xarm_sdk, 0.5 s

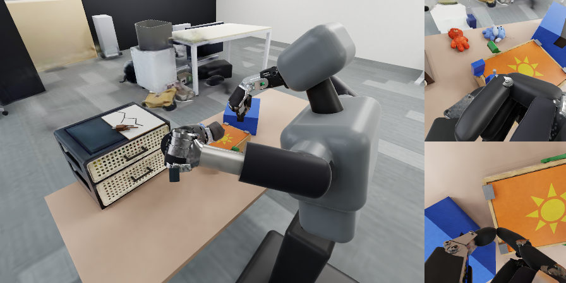R 394 -202 143, 0 0 -100, 26 97 0, 0, tips 24 39 154, 9 47 146, -2 34 79, -16 33 80, -26 24 71. L 404 30 151, 59 -54 -60, -56 -81 18, 13, tips -24 31 158, -10 53 146, 2 34 81, 17 33 81, 27 23 72. Camera -56 613 679, 49 -64 -59, -80 -61 0
right.set_servo_cartesian([394.0, -201.5, 142.9, -179.9, 0.0, 164.9])
right.set_gripper_position(3)
right.move_thumb(23.5, 39.1, 154.3)
right.move_index(8.7, 47.3, 145.7)
right.move_middle(-1.9, 34.0, 79.4)
right.move_ring(-16.1, 33.3, 79.9)
right.move_little(-25.7, 24.3, 71.3)
left.set_servo_cartesian([404.0, 30.0, 150.8, 163.5, -51.5, -21.5])
left.set_gripper_position(106)
left.move_thumb(-23.7, 31.4, 158.4)
left.move_index(-10.1, 52.9, 146.1)
left.move_middle(1.6, 33.8, 81.0)
left.move_ring(17.0, 32.6, 80.6)
left.move_little(26.6, 23.3, 71.8)

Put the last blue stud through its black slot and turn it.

right.set_servo_cartesian([394.0, -201.6, 142.9, -180.0, 0.0, 164.9])
right.set_gripper_position(0)
right.move_thumb(23.5, 38.6, 154.5)
right.move_index(8.7, 46.6, 145.4)
left.set_servo_cartesian([405.0, 26.5, 123.4, 170.7, -23.2, -3.1])
left.set_gripper_position(0)
left.move_thumb(-23.6, 31.1, 158.5)
left.move_index(-10.1, 52.5, 146.0)
left.move_middle(1.6, 33.9, 80.9)
